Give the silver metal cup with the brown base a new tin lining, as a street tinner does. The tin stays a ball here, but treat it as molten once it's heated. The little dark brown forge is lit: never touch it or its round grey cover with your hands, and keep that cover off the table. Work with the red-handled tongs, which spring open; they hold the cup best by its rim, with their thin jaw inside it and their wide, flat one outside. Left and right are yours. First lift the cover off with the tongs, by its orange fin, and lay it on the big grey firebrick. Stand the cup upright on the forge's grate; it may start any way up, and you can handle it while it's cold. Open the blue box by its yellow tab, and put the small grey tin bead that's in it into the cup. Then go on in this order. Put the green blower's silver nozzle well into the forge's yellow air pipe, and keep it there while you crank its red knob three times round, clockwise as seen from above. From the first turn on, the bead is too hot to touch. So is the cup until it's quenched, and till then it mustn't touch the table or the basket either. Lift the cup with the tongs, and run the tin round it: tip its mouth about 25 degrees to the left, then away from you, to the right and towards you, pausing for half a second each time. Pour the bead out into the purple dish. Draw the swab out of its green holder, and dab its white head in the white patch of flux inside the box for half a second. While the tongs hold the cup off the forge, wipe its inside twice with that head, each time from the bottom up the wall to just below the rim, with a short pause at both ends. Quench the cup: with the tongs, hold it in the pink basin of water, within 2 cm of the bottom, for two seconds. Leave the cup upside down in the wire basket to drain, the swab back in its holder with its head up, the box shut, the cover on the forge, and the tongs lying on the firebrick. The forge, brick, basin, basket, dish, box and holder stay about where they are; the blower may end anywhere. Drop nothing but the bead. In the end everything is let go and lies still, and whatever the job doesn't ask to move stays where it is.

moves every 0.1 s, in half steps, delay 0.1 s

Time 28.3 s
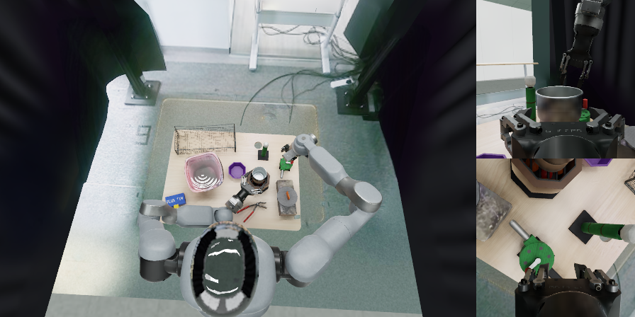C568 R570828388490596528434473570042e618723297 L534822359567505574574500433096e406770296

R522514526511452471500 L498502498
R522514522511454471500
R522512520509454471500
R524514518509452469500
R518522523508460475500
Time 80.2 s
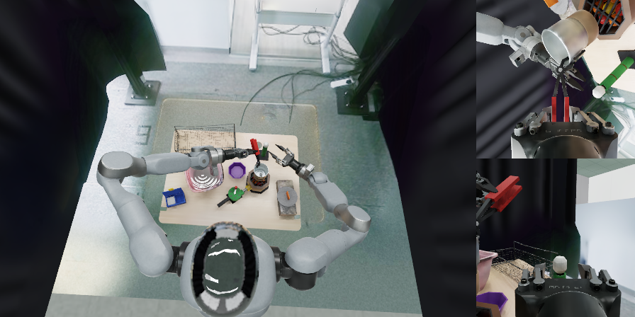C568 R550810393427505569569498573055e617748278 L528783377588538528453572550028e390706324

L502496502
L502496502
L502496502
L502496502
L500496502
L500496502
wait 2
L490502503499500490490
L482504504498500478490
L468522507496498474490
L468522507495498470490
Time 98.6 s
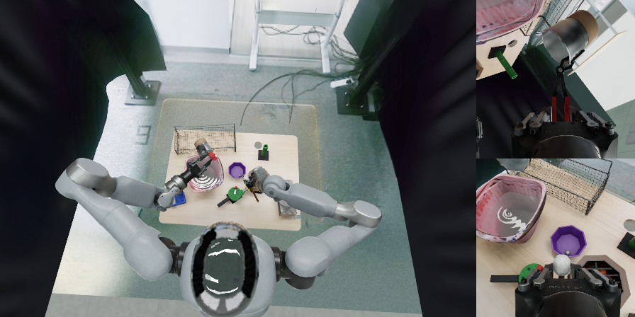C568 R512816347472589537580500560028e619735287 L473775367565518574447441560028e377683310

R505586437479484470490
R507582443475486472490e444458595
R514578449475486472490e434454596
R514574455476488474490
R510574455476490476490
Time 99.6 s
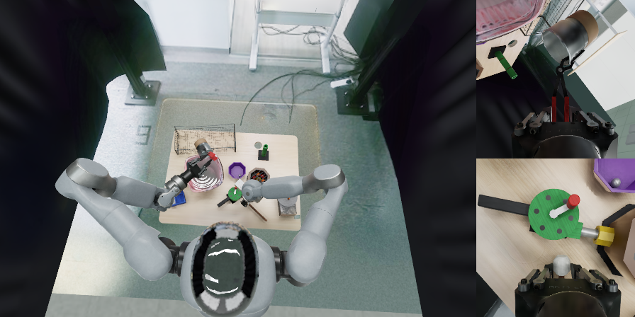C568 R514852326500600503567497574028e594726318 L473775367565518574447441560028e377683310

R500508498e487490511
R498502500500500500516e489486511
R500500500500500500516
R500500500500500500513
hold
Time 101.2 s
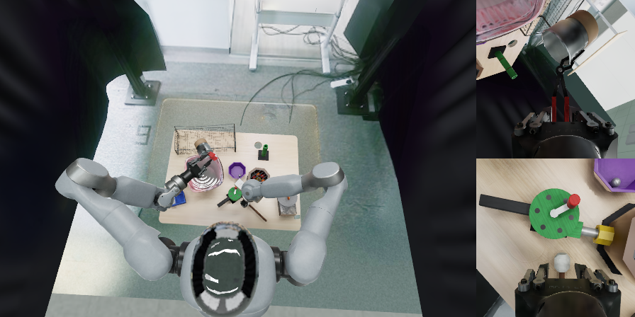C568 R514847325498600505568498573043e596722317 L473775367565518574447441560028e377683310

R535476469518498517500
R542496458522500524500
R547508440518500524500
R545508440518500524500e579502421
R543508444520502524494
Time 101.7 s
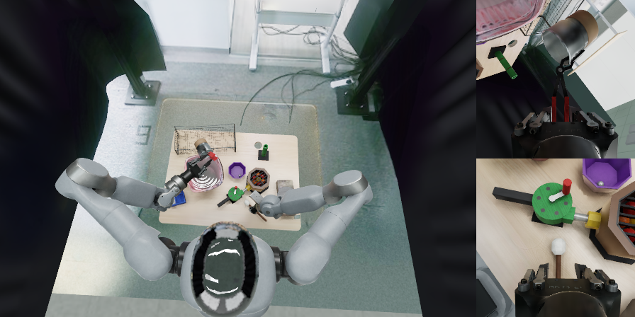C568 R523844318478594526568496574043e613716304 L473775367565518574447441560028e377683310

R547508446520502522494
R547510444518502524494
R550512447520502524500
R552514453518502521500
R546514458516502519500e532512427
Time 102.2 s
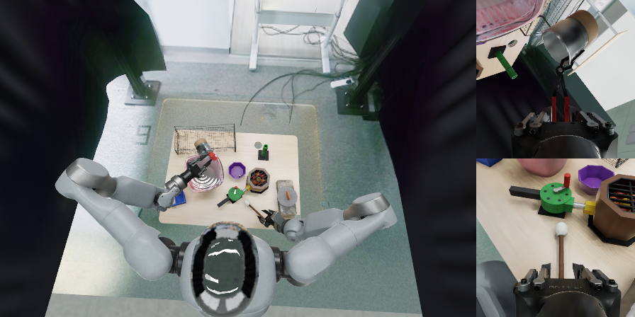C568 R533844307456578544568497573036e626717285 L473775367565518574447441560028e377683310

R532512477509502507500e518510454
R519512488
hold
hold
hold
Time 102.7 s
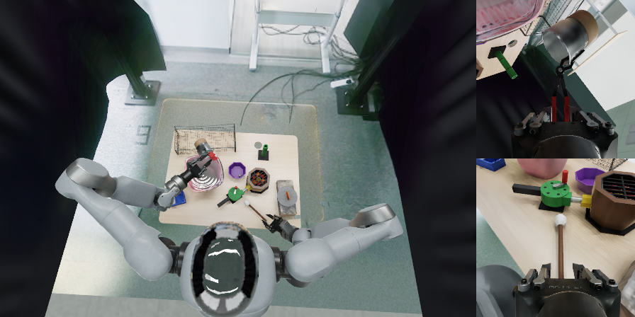C568 R537845304454575547569496572036e629719279 L473775367565518574447441560028e377683310

hold
R500512500
R500522502
R498522502
R498516502
R500514500
R500514502
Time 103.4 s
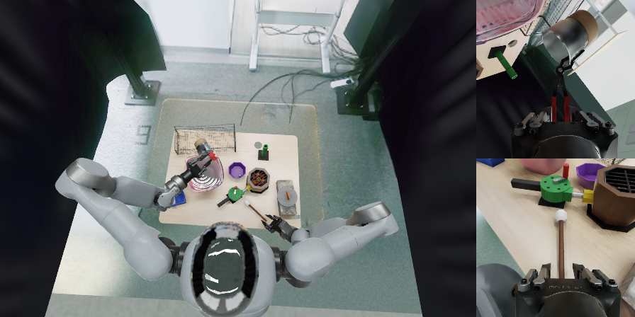C568 R536849304454575547569496572036e628722281 L473775367565518574447441560028e377683310

R500516502
R500516502
R500514500
R500506500500502500463
R500502502500500502463e503502492
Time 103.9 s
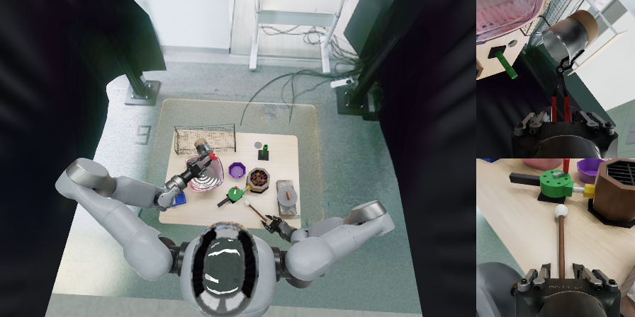C568 R537853304455575548569496572023e627725282 L473775367565518574447441560028e377683310

R498500500500500502476
R502500502500502500491
R500500500500500500491
R500500500500500500491
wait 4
R502478500
R502456498
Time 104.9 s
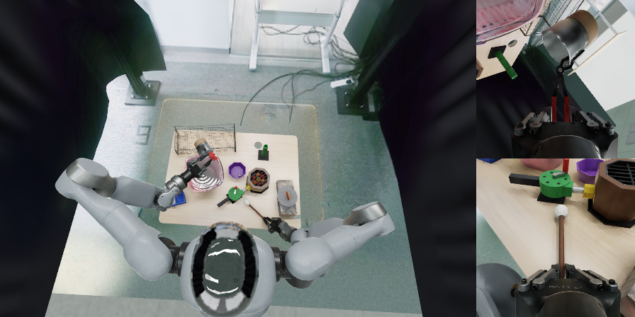C568 R537851304454575547569496572009e628724280 L473775367565518574447441560028e377683310

R479444492495502508491
R456440484489506515491
R432446478482508520491
R415454471474508526491e503506490
R406460476472506527491e498514498
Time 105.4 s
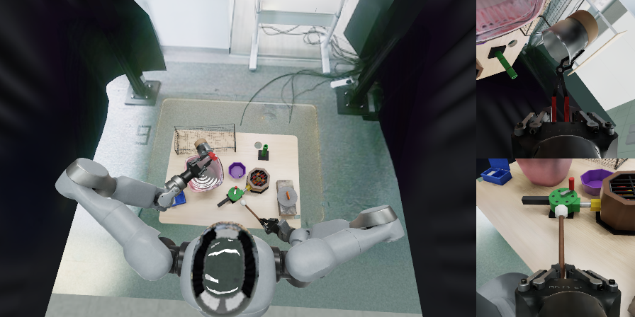C568 R524838299446574540572516568009e630720278 L473775367565518574447441560028e377683310

R412466482470508523491
R409468488470506521491
R407470494470506521491
R407474498468506519491
R408478500468506519491e475538530
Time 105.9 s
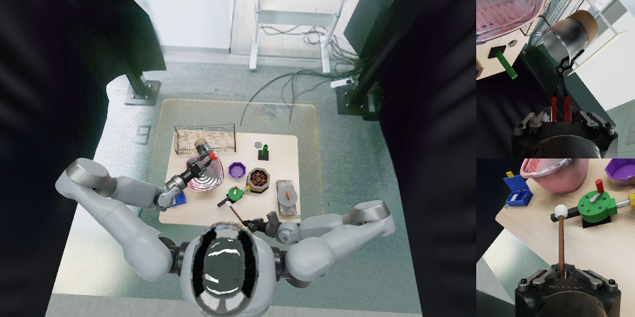C568 R503832297435573522571548551009e625725284 L473775367565518574447441560028e377683310

R408480508470506519491e472544525
R411486512467508517491
R409486516469508517491
R409486516469508515491
R409488516467508515491
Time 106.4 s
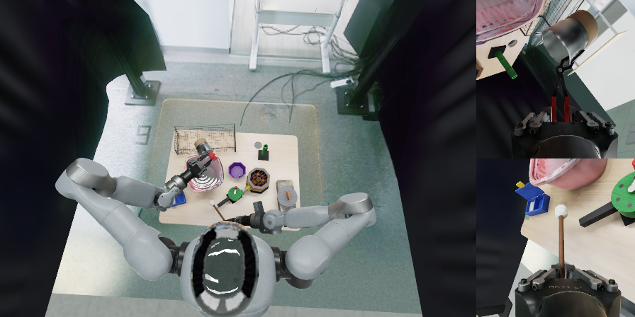C568 R480828299425566505565571527009e616736292 L473775367565518574447441560028e377683310

R407488518467510517491e453558516
R408492522469512515491e453564508
R406490522467512515491
R402488525467512515491
R402490527469512515491
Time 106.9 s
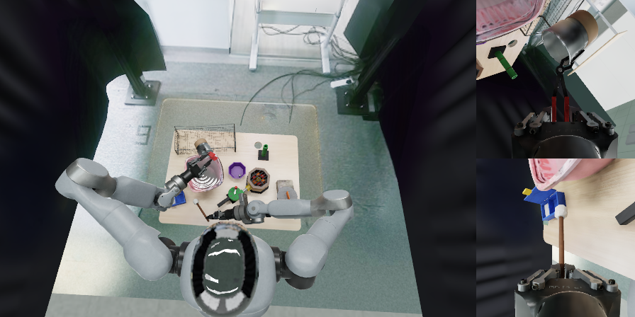C568 R456825304417555494555583496009e602749298 L473775367565518574447441560028e377683310

R400490525469512515491e434564500
R400490527467514513491e431568490
R398488525465514513491
R396486525467514513491
R417490519475510508491e434554478
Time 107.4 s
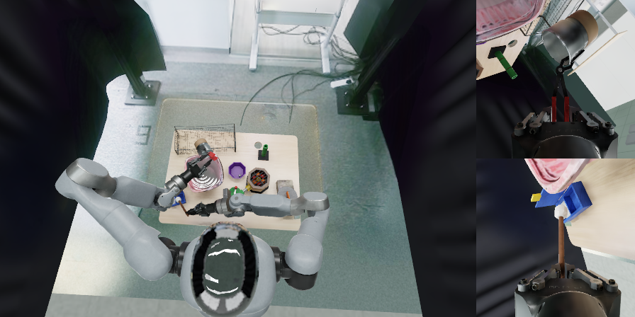C568 R430822310409541490542583463009e586763298 L473775367565518574447441560028e377683310

R441492511480504506491e449550466
R471496509488504503491
R491498507
hold
hold
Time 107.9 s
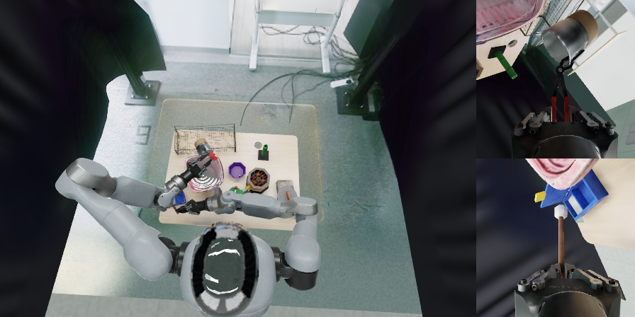C568 R423821311408538488539580456009e577770294 L473775367565518574447441560028e377683310

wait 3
R500516498
R500528498
R501530494e492522473
R502524496e493524468
R500518498
R498514500
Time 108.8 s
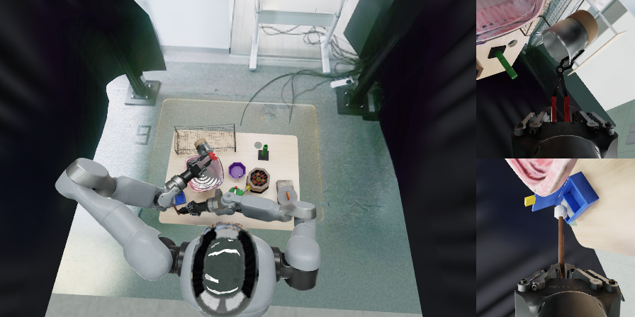C568 R423828311408538488539580455009e576774290 L473775367565518574447441560028e377683310

R498510500
R500510498e495512484
R500514498e494514480
R500514498
R502512498
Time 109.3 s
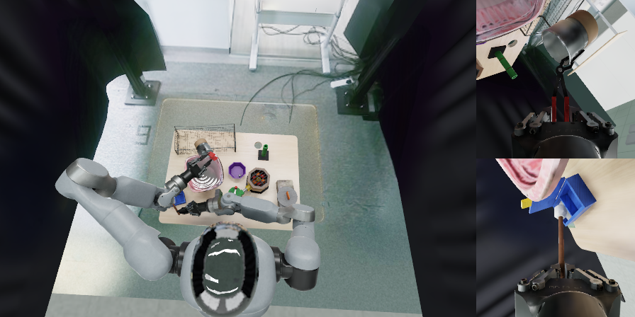C568 R422829311408537488538581455009e575775288 L473775367565518574447441560028e377683310

R504512498
R504510498
R504510498
R504510498
R504510498
R504510498
R504510500
R504510500
R504508500
R504508500
R504508500
R504506500
R504506500
R504508500
R504506500
R504506500
R504506500
R504506500
R504488502
R504468502
R512442501504496502491
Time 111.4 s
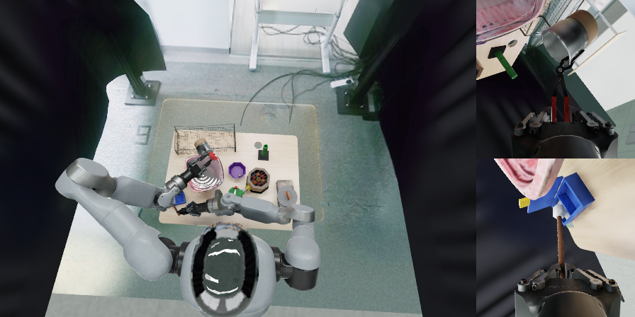C568 R423829310409540488541580455009e576775288 L473775367565518574447441560028e377683310

R514420501507492505491e528490498
R543422510515488507491e546482498
R567432514523484506491
R583436529527488506491
R579424535527492508491
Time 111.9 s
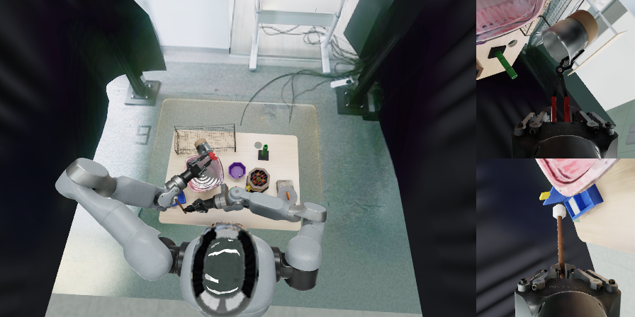C568 R439813313410540485543586474009e591767287 L473775367565518574447441560028e377683310

R576424543527500508491
R571424552529508506491
R571432558530510501491
R570440564532510499491
R572452568534510497491
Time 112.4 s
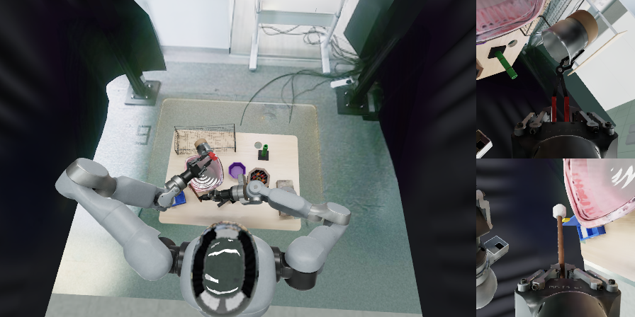C568 R457801327410543501542590492009e606757284 L473775367565518574447441560028e377683310

R574462568534510495491
R574470566532508493491
R570474562531504491491
R554476547526502494491
R537478531518500496491
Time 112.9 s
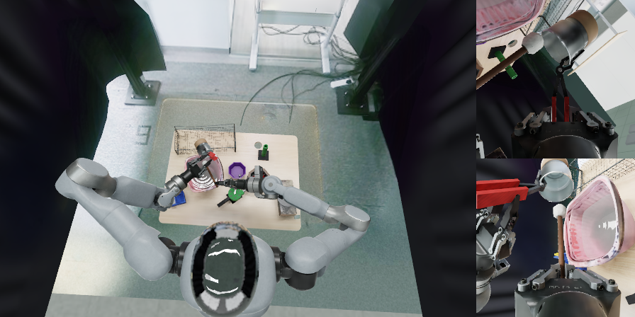C568 R477796343414547519550585514009e617748279 L473775367565518574447441560028e377683310

R515482511508500499491
R500484502
R494486497
R494486497
R494486497
R494488499
R494488499
R494488499
R494488499
R494488499
R494488499
R496490498
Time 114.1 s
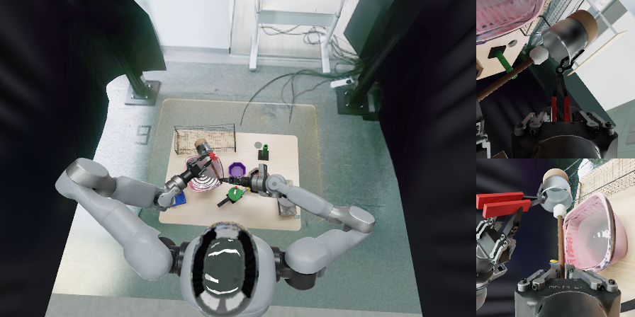C568 R479795345415548521551584516009e619746278 L473775367565518574447441560028e377683310

R496492496
R498496496
R498496498
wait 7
R495506514
R489510531
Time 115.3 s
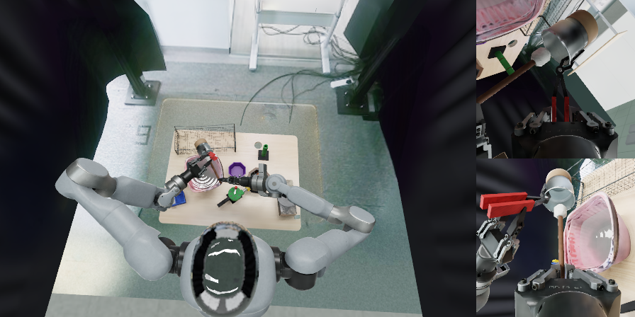C568 R478794346414547521550585517009e617747281 L473775367565518574447441560028e377683310

R483516554
R476516564
R472516569
R472514567
R480514552
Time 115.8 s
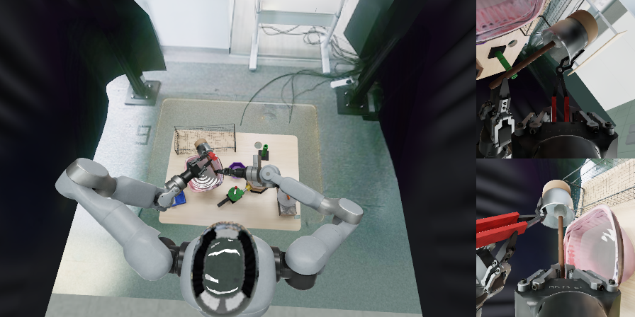C568 R471798360414547520550585517009e610750288 L473775367565518574447441560028e377683310

R487514539e479492534
R492518529e487488529
R494518523
R499514512
R503508506
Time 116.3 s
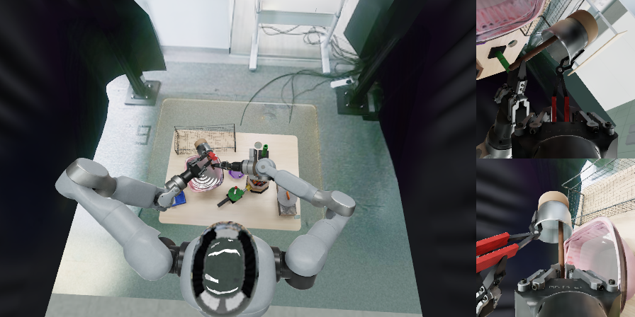C568 R468800366414546521550585517009e606750294 L473776367564518574447441560028e377683310

R504508504
R504508504
R504508504
R504508504
R509506493
R515506485
R518506474
R515504469e523482490
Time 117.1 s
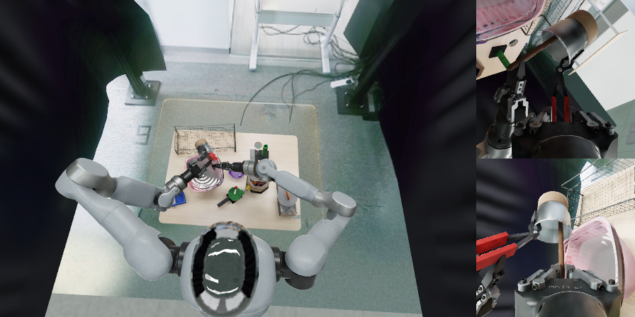C568 R470800364414547521550585517009e607749293 L473775367565518574447441561028e377683310

R515504467e523480490 L496500502
R515502467 L496500502
R515502469
R515504469
R513504469
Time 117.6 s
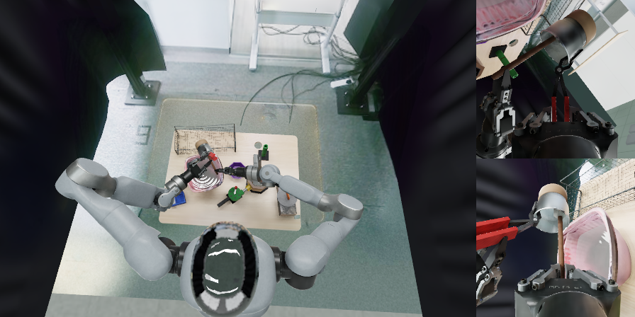C568 R474800358414547521550585517009e612746290 L473775367565518574447441561028e377683310

R513504469
R508504479
R503504488
R501502494
R501502494
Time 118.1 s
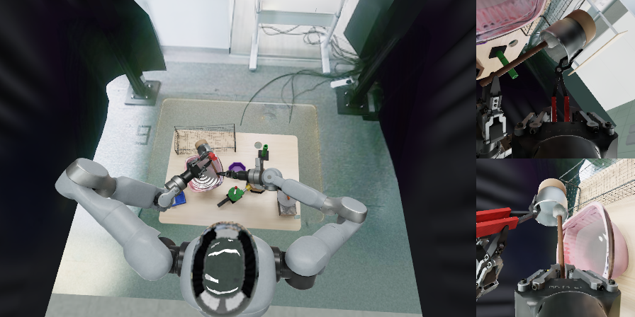C568 R476800354414547521550585517009e614746287 L473775367565518574447441561028e377683310

R501504494
R501504494
R501502494
R501504494
R501504494
R501504494
R501504494
R501504494
R502502496
R502502496
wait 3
R501502494
R505502490
R503502494
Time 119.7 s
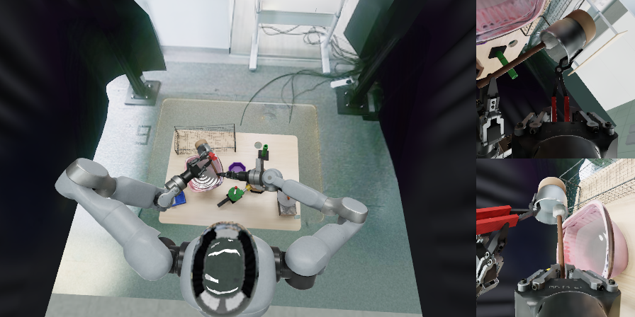C568 R476800353414547521550585517009e614745287 L473775367565518574447441561028e377683310

hold
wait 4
R493488509
R484474520
R474478542
R465486559 L504500498
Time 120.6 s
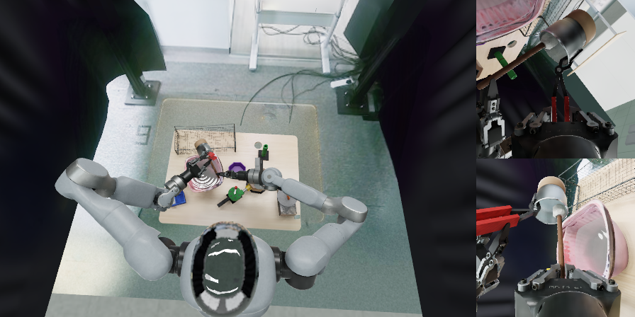C568 R474799356415548520551584516009e613746289 L472775367564517575447441560028e377683310

R471496555 L504502498
R480500544
R487504533 L502502496
R490508527 L502502498
R495504516e491492517
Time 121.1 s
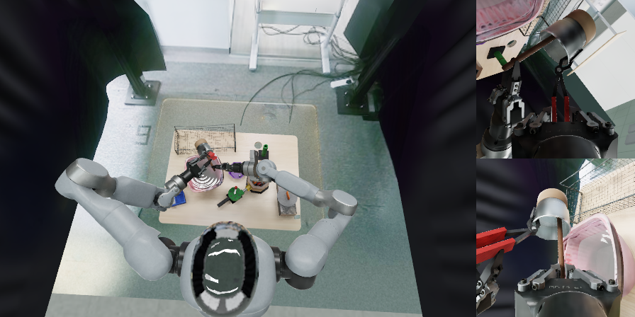C568 R469801365414547521550585516009e607747295 L473775367564518575446441560028e377683310

R499500510e497488512
R501498506 L504500496
R501498506 L504500496
R501498506 L504500496
R501498506 L504500496
R506496495 L504500496
R511496485 L504500496
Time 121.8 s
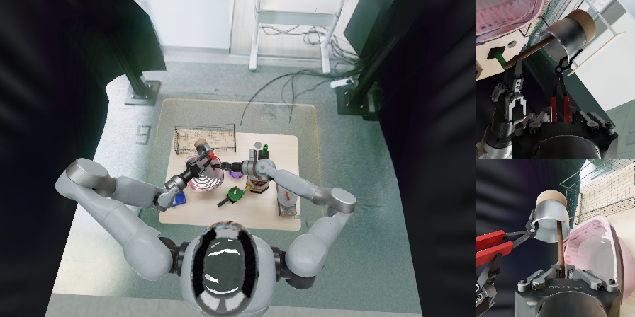C568 R469801365414547521550585517009e607746296 L473775367565518574447441560028e377683310

R516496475
R515498471 L498502502
R513498471 L496502504
R513496471 L496500504
R515496469 L496500504
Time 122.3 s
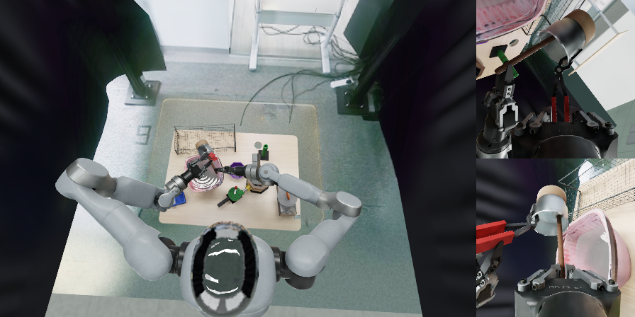C568 R473801359414547521551585516009e611745292 L473775366565518574447441561028e377684310

R515496471 L496500504
R513496471 L496500504
R511498471 L496500504
R507498483 L496500504
R501498494 L496500504
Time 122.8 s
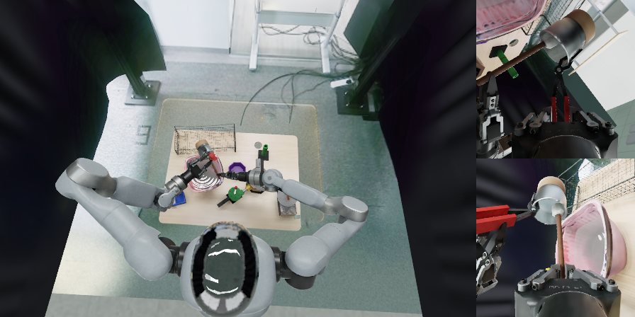C568 R476801353414547521550585516009e615744288 L473776367565518574447441561028e377683310

hold
hold
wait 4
R503482490
R504466480
R516462458
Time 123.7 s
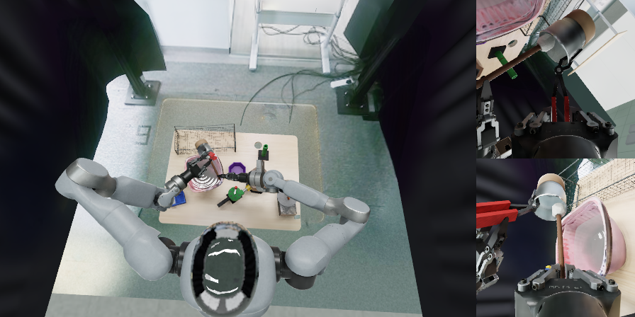C568 R478798349415548521551584516009e618741283 L473775367565517574447441560028e376684309

R525464442 Le480512482
R543496436512496495491 Le478514478
R553520437519494488491 L502502496
R562540446523494484491 L500500500487502491490
R564548454526492482491e529482439 L495500507474502482490
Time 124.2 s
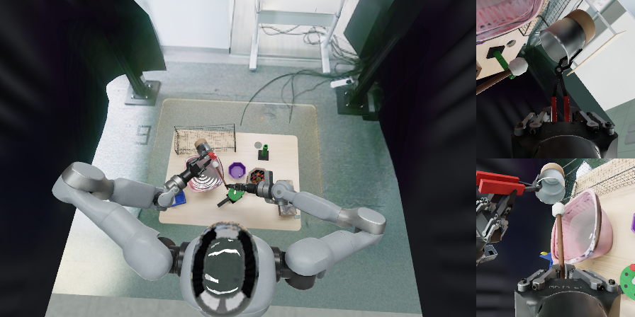C568 R490802336418552525558577529009e626736273 L473776367565519573445445563028e373684306

R566554456528492479491e525482440 L491494513470498479490e466496453
R567552458526492480491 L493496511468496479490e457506444
R564554456524490478491 L493492511468494475490
R565554458526490476491 L497492508466494475490
R564554456524488478491 L489502507462490477490e467510447
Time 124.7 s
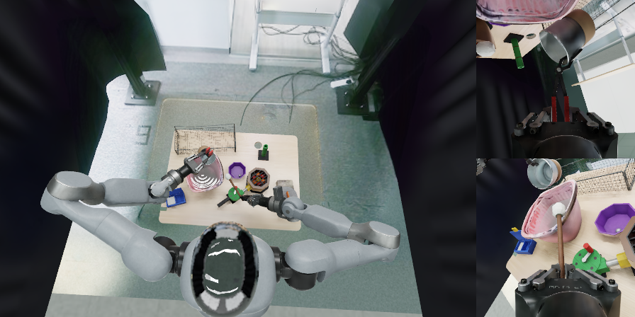C568 R509817325429562533569551552009e632729260 L470775371566527570433481572028e367683296

R566556456522488478491 L488504505462490475490e454530430
R569558460522488476491 L483500510459488471490
R569560460522488474491 L477502518460490473490
R569560460522488474491e505488465 L466504527458494474490e473524448
R569560458520486474491e505492467 L457508532456496474490e478526454
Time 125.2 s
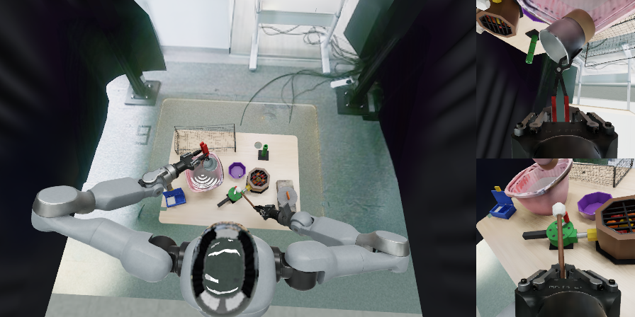C568 R526833313440570540570520569009e635724252 L464777373569539562428527564028e361685286

R569560460520486474491 L444500549458496474490
R569560462520486474491 L439500556458502476490
R548558470510490481491 L442500551464502483490
R527554484505496490491 L450504545471500489490
R504542500 L476504520483500493490
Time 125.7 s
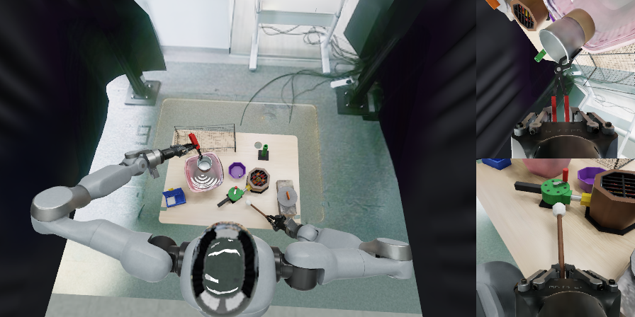C568 R541848305451575545564497577009e635724248 L452777384577544546437562547028e361686285

R496538498 L489504509
R494518505 L502504496
R496504502 L504504496
R496502502500498502521 L504504496
R496502502500500502521
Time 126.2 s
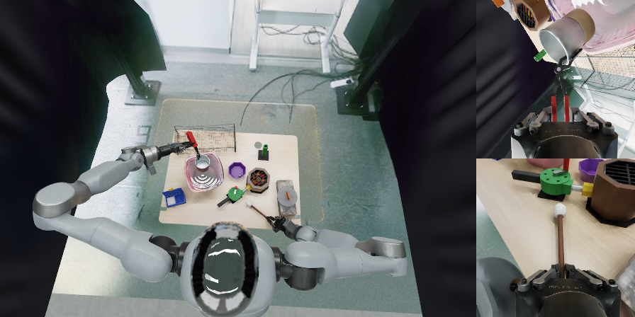C568 R541853305451575544564497577012e634728250 L450778386577545546437563545028e362686287

R494500503500500500517
R492498503500500500505
R494498503
R494498503
R494498503
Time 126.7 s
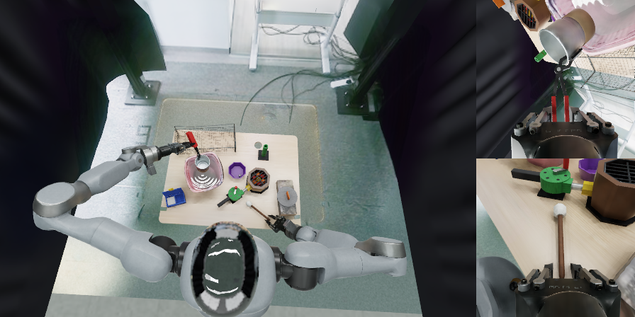C568 R541853305451575545564496577029e634728250 L450778385577544546437563545028e362686287

R494498503
R494498503
R494498503
R496498502
R496498502
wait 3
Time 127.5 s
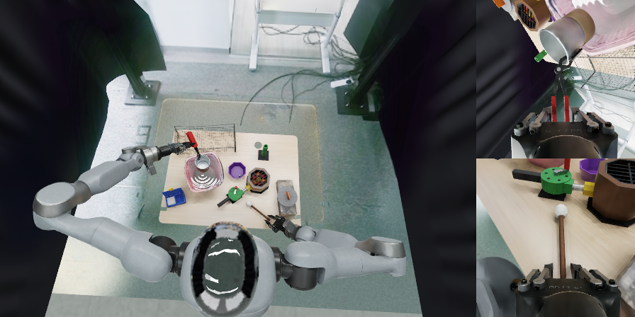C568 R540853305451575544564496577029e634727250 L450778385577544546437563545028e363686289

hold
R500478502 L498518500500500502490
R500460502 L498536500
R491448515492502501500 L494564501502500504490
R476444524482506502500 L492584503503500506490
R460454546476510502505 L492592501
R450472553470512501505 L494590503e520546544
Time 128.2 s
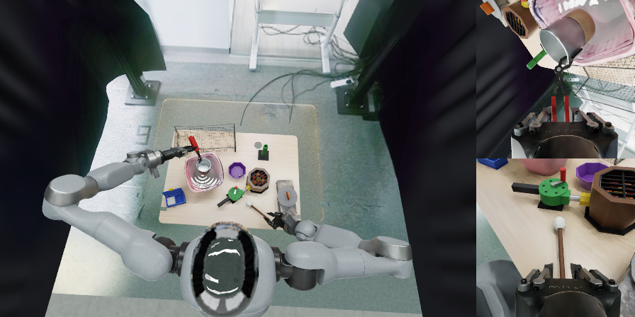C568 R537843308453581536568507573030e634726251 L451794385576545546436561547028e366690297

R447484557475512494511 L494584503e519550538
R450494553479510486509 L492580503
R457496534482500479510 L492560505
R463490531490492473506 L492544503
R468486523492490473506 L494520505
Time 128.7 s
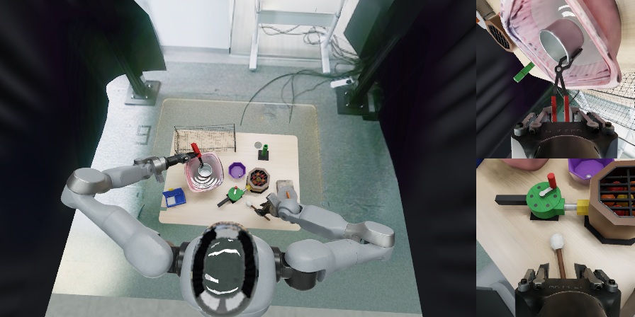C568 R527843318470593520574510567045e627733270 L450811385576546546435561547028e371699306

R464480519492486477500 L496506502
R478482524491482471500 L496500504
R480484526491482471500e407410677 L498500502
R479494532493480470500
R483506534491482469500
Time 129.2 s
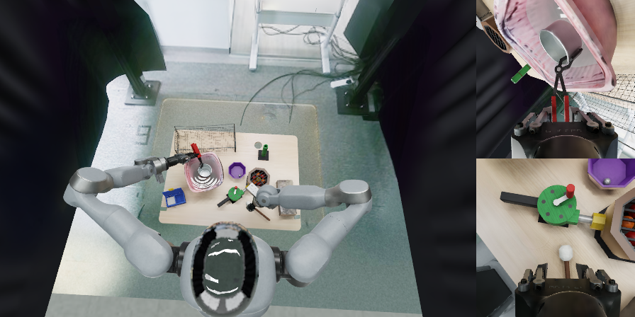C568 R517840321493600504564501576048e608722307 L450812386576546546435560547028e372700307

R488526523494488480500e397454589
R500538522503494490500
R508530505501498494500
R502512502e487496509
R502502504e492492505
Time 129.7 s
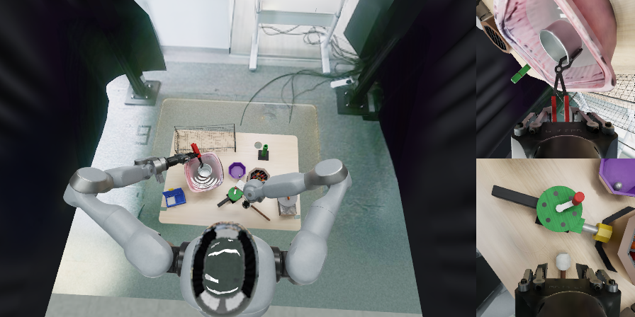C568 R516845323500600503561498579048e594717320 L450812386576546546435560546028e372700307

R502500504
hold
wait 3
R504514502
R506526503500504500500
R506528499e475490516
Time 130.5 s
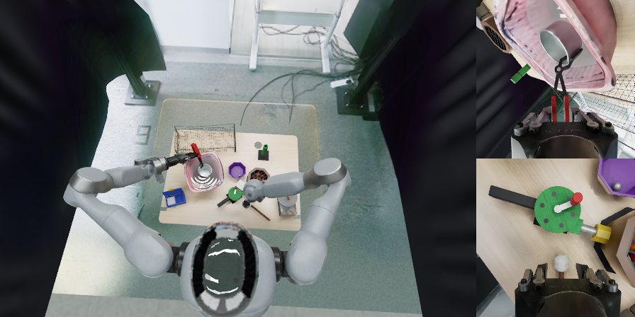C568 R517847324500600503562497579048e592716321 L450812386576546546435560546028e372700307

R504518500e466474523
R504512504
R504514504
R502516500e469484517
R502516498e462478519
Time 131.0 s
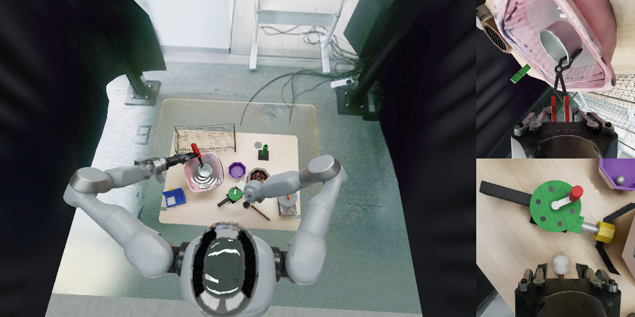C568 R517852324500600503563498578048e587714324 L450812386576546546435560546028e372700307

R504514504
R504512502
R500506500500500500465
R500502498500500500465e488492505
R500502500500500500476e488492505
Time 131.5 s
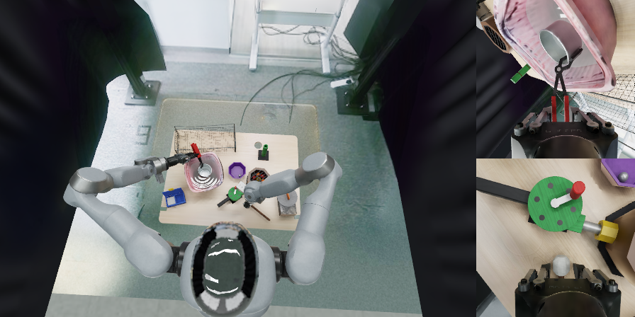C568 R517853324500600503562497578027e583712326 L450812386576546546435560546028e372700307

R500500500500500500487
R500500500500500500487
R500500500500500500487
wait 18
R500478500 L500478500
R500456500 L500458500
R503422508502498502490 L500424504
